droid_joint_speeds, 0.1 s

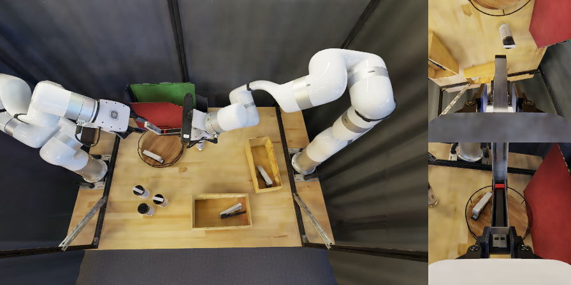R joints 119 0 -128 50 -42 6 30, 62 55 279, 17 70 -70, 98 -6 18, 23. L joints -31 -75 25 22 47 56 161, 55 198 363, 8 -69 -72, 98 -6 17, 34. Camera -328 -60 1002, 43 -1 -90, -4 -100 0

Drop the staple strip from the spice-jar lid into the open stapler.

[0.00, 0.00, 0.00, 0.00, 0.00, 0.00, 0.00, 1.00, -0.15, 0.02, -0.61, 0.10, -0.40, 0.28, -0.35, 0.61]
